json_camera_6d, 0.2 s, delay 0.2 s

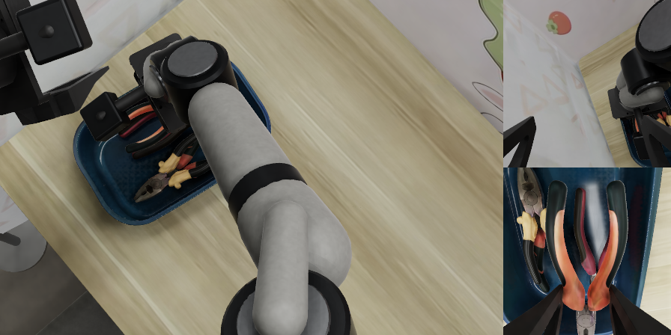R -93 -77 958, -6 23 97, -50 -85 17, 38. L -158 -129 690, 59 -39 71, 33 91 24, 89. Camera 1017, 0 -21 -98
{"right": {"position": [-0.093, -0.077, 0.958], "rotation": [-0.862, 0.479, -0.167, -0.504, -0.846, 0.175], "gripper": 0.038}, "left": {"position": [-0.158, -0.129, 0.690], "rotation": [0.740, -0.097, -0.665, 0.331, 0.914, 0.236], "gripper": 0.089}}

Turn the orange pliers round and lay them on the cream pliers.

{"right": {"position": [0.001, -0.032, 0.936], "rotation": [-0.432, 0.870, -0.237, -0.902, -0.423, 0.089], "gripper": 0.000}, "left": {"position": [-0.158, -0.129, 0.690], "rotation": [0.740, -0.097, -0.665, 0.331, 0.914, 0.236], "gripper": 0.089}}
